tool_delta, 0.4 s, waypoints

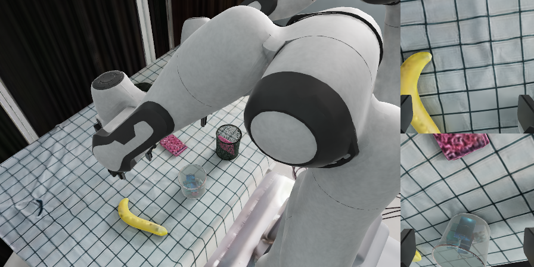R -39 734 648, -8 88 -47, 93 24 28, 85. L -191 727 480, 1 100 0, 72 0 69, 85. Camera 880, 0 77 64, 100 1 0

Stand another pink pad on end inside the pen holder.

R549486580463539454501 L500500500500500500499
